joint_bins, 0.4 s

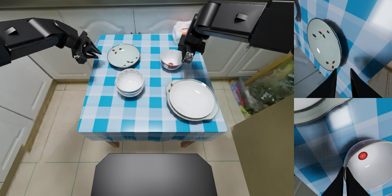R joints -76 22 96 -66 55 56 -48, 659 -135 57, 2 16 -99, 33 93 15, 4. L joints 72 -41 -95 59 -41 -14 47, 684 257 66, 22 -57 -79, -29 73 -61, 23. Torso joints 200. Base. Camera 218 26 489, 49 1 -87, 0 -100 -1

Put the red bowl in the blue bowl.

107 130 128 91 122 152 124 0 128 128 128 128 128 128 128 65 128 128 128 128
